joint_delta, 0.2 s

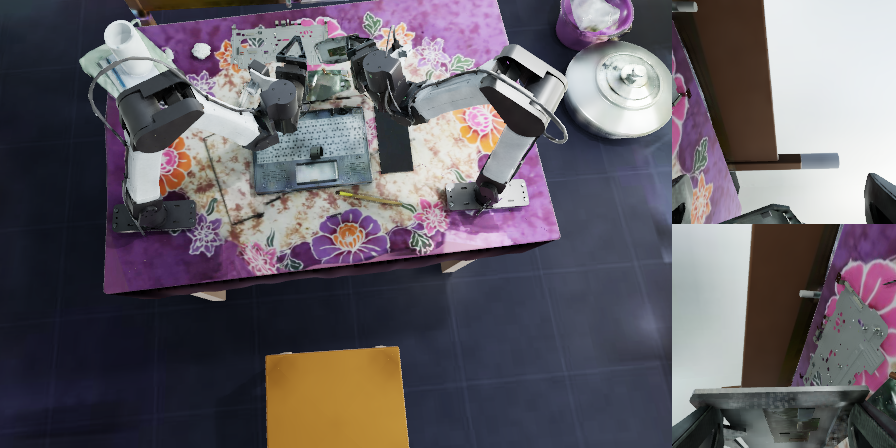R joints 54 98 43 37 33 94, 335 -98 160, 91 33 -26, -20 -20 -96, 63. L joints -65 117 54 60 -54 -90, 326 34 168, 98 -19 -3, 2 -4 100, 84. Camera -312 -16 987, 26 -2 -96, -7 -100 0

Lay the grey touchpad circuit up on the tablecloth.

R431379445381330473489 L495458456515483501501
